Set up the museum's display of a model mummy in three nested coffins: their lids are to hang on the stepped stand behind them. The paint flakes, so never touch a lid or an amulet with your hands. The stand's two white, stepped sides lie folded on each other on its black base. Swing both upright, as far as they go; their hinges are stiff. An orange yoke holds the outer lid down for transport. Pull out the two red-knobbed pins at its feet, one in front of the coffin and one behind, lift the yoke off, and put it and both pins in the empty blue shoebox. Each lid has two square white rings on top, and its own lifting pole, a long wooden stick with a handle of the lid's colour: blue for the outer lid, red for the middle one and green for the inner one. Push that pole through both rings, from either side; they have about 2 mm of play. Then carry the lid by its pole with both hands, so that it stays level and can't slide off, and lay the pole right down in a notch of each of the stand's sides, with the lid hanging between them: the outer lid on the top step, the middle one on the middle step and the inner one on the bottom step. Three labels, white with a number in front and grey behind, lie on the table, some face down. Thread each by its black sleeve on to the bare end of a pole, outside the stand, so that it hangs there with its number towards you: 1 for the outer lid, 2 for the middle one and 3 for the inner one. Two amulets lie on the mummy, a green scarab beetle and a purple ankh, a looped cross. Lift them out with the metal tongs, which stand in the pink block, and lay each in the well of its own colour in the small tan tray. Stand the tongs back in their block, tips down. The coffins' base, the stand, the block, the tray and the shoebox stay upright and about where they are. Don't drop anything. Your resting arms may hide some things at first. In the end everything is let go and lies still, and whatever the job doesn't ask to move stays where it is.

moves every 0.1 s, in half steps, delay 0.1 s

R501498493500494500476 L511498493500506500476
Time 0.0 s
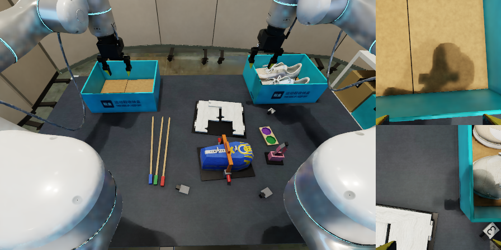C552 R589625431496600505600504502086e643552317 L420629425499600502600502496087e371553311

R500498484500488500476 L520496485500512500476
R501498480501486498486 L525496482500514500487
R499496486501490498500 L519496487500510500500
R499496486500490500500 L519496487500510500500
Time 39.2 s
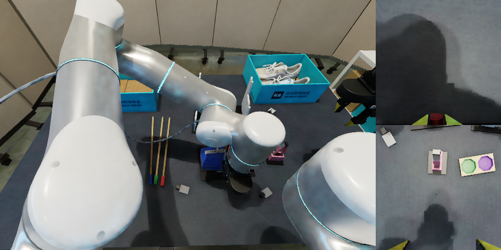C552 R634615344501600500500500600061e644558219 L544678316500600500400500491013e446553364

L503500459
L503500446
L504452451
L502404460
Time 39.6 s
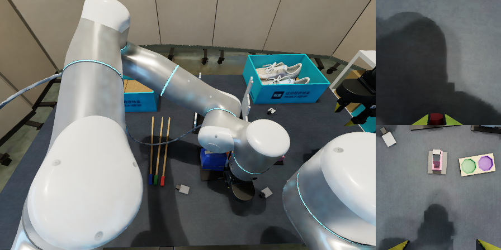C552 R634615344501600500500500600061e644558219 L543677309498600500400498490013e447554364

L511362481
L508350496
L485366534
L461386566502502494490
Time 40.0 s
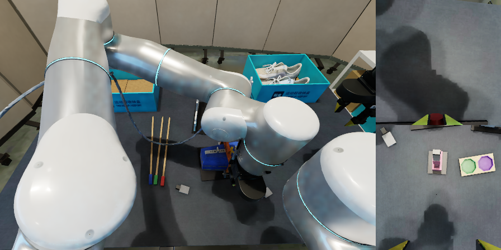C552 R634615344501600500500500600061e644558219 L543653306498600499400498492013e438550362

L427434603
L413470618
L398496623
L398502620
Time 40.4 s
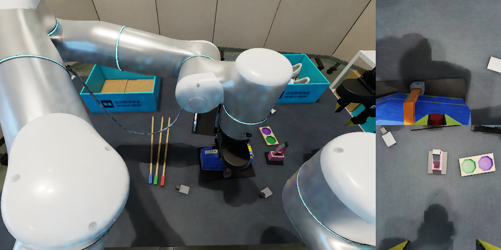C552 R634615344501600500500500600061e644558219 L531640324501600500400501495013e413542350

L401502623499494502490e388496412
L402502624e403504417
L402502624500492500490
L401502626500494500490
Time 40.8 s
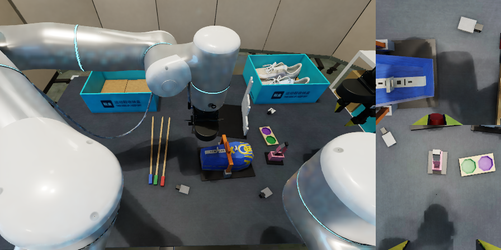C552 R634615344501600500500500600061e644558219 L513640347500600500400500496013e392540334

L401500626500494500490
L403500627500492500490
L404500625500494500490
L402500624500494500490
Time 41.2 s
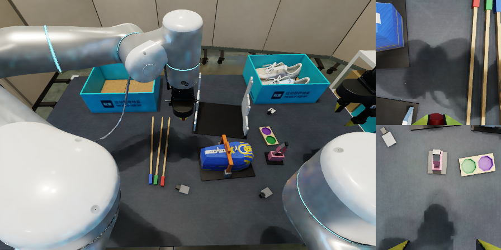C552 R634615344501600500500500600061e644558219 L495640371500600500400500497013e382540323

L401500626500494500490
L401500626500494500490
L401500626500494500490e487526494
L401500626500494500490e492528501
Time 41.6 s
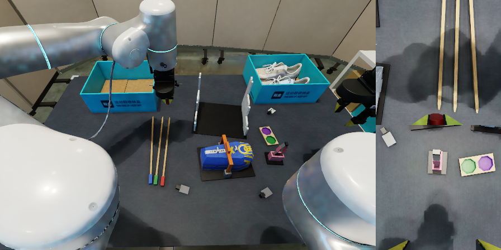C552 R634615344501600500500500600061e644558219 L477640394500600500400500498013e379543319

L401498629501494498490
L403500627
L402500624
L402500624
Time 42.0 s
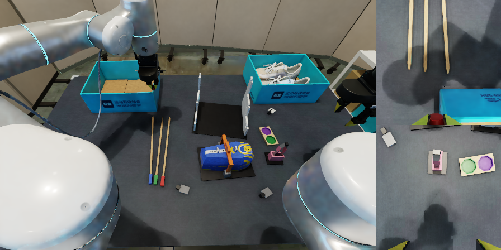C552 R634615344501600500500500600061e644558219 L459640418500600500400500498013e379547321

L404500625500496500490
L404502625
L405520621
L407536618
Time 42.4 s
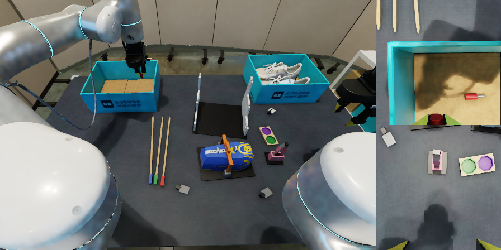C552 R634615344501600500500500600061e644558219 L441641441500600500400500499013e383552329

L429584586
L450620557500496500490
L473648520
L487650503
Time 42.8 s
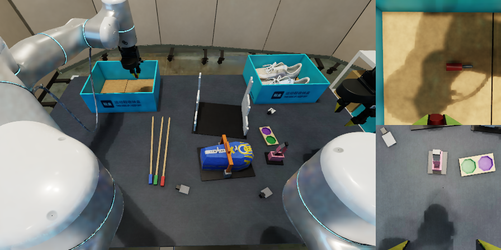C552 R634615344501600500500500600061e644558219 L430657457501600501400501498013e388562337

L494620495
L495590493
L496554499
L497536497
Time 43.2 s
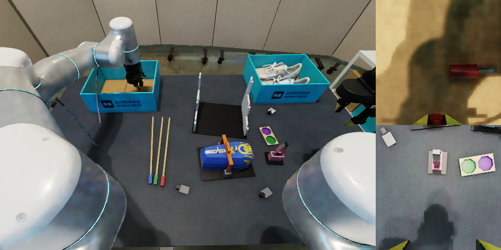C552 R634615344501600500500500600061e644558219 L429678457501600500400501497013e390574340

L497516500
L497506500
L499502502502500501522
L500502500502500501522
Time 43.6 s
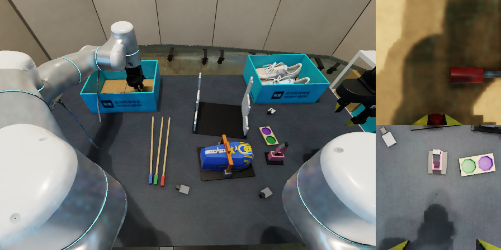C552 R634615344501600500500500600061e644558219 L429681457500600500400500497015e391576340

L501502498500500500517
hold
hold
hold
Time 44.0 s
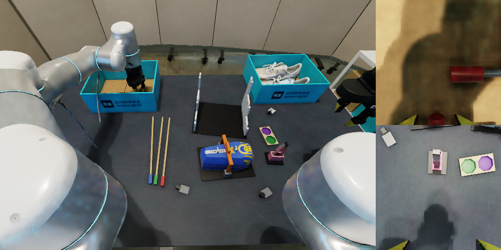C552 R634615344501600500500500600061e644558219 L429682457500600500400500497034e391575340

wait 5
L503464497
L505430494
L528392476
L549376457
L564370444
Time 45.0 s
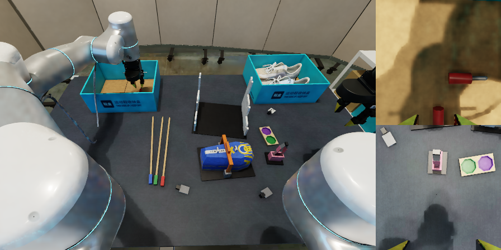C552 R634615344501600500500500600061e644558219 L431668453500600500400499495034e388567337

L570370441
L579386430
L586400421501502498500
L598434404
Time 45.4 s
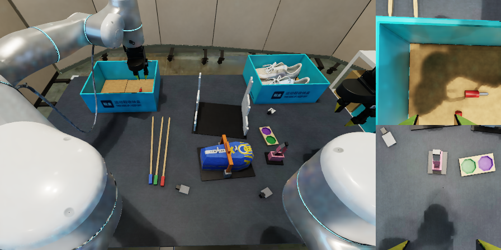C552 R634615344501600500500500600061e644558219 L444645441500600500400500495034e384553330

L604458397
L607486386499504502500
L610500386
L607508386
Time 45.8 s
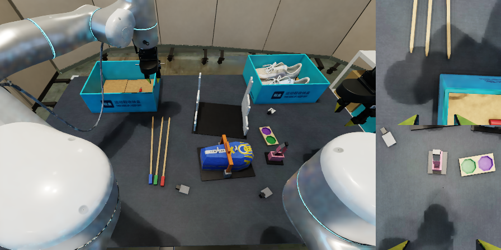C552 R634615344501600500500500600061e644558219 L463639422500600500400500493034e382547326

L606510388502504501500e502500501
L604510387e505502509
L609508385
L611508384
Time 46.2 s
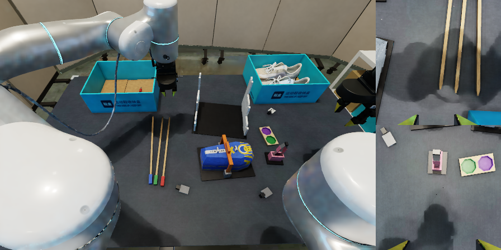C552 R634615344501600500500500600061e644558219 L482641401500600501400500491034e383546327

L610510386500504500500
L610510386
L607510386500506500500
L607510386500506500500
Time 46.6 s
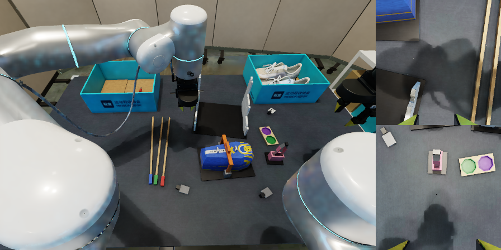C552 R634615344501600500500500600061e644558219 L503642380500600500400500490034e389546334

L607510386
L607510386499506502500
L607510386
L607510389
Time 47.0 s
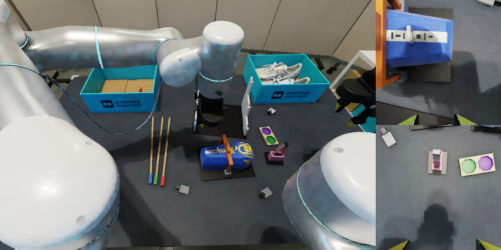C552 R634615344501600500500500600061e644558219 L523644358500600500401500489034e402547345

L607510389
L576528420500506500500
L545546452
L512544482
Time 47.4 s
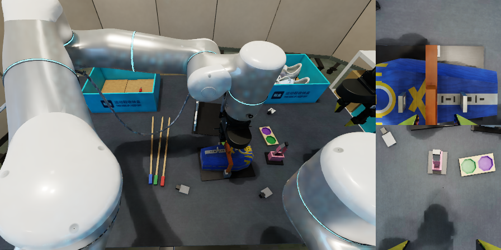C552 R634615344501600500500500600061e644558219 L541648341500600500400500491034e419550356

L499534494
L499516502
L499508502
L502504501500498500467
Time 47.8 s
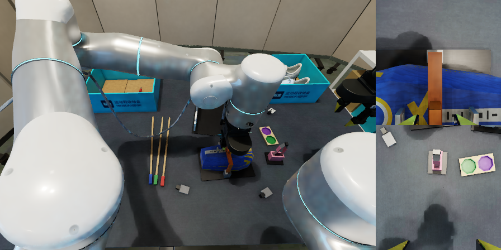C552 R634615344501600500500500600061e644558219 L541653339500600500400500492034e423551358

L500502503500498500467
L499502502500500500481
L499502502500500500492
L499502502500500500492
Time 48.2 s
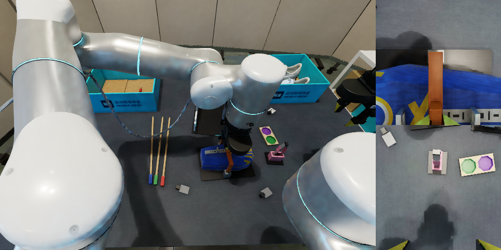C552 R634615344501600500500500600061e644558219 L542654339500600500400500492010e423551358

L499502502500500500492
L499502502
L499500502
L497500500
L497502500
L499488502
L499472502
L500450500
L503438500
L504406498
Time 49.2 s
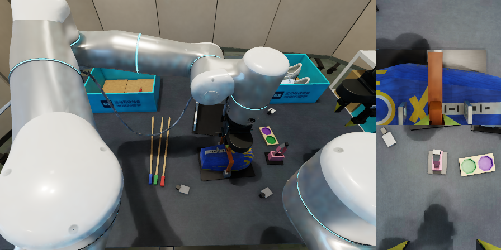C552 R634615344501600500500500600061e644558219 L541648340499600500400499491010e421550357

L506380499
L497360516502494494492
L482358532504488495492
L442396564504474495492
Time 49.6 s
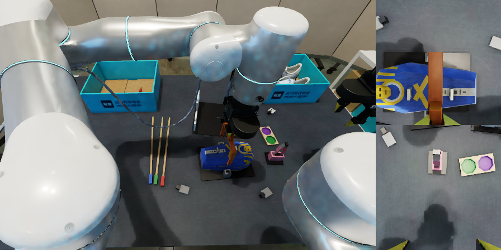C552 R634615344501600500500500600061e644558219 L538627340497600499401497489010e416550354

L414434588502464494492
L385474602501456498492
L382492602500454500492
L379500599500454500492
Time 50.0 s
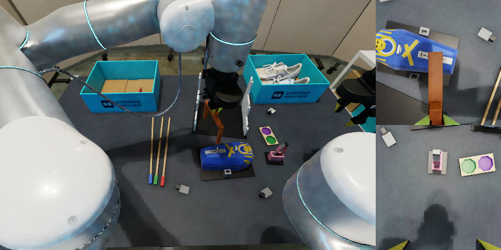C552 R634615344501600500500500600061e644558219 L522615356500600500406500466010e399548344

L379498599500454500492
L379498599500456500492
L380498601500456500492e441512436
L379498599500454500492e449512442
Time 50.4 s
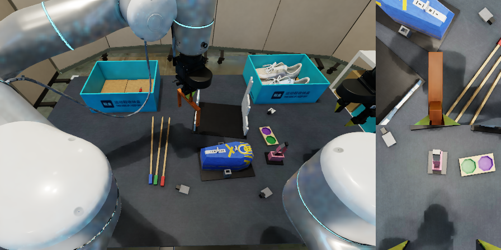C552 R634615344501600500500500600061e644558219 L499616375499600500420499440010e385547330

L381496599500454497492
L379498599500454497492
L377498601501454498492
L380498601500456500492
